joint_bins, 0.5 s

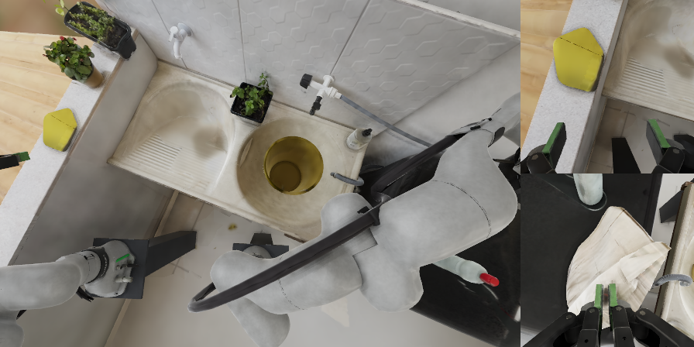R joints -49 47 -20 -45 -3 80 122, 300 -943 309, -34 3 -94, 8 100 0, 10. L joints 5 -62 5 -160 1 126 12, 351 359 395, 48 0 -88, -1 -100 -1, 91. Camera 232 -336 929, 16 3 -99, 4 -100 -2

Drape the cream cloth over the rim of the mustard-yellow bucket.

128 124 128 130 127 123 127 0 128 128 128 128 128 128 128 255
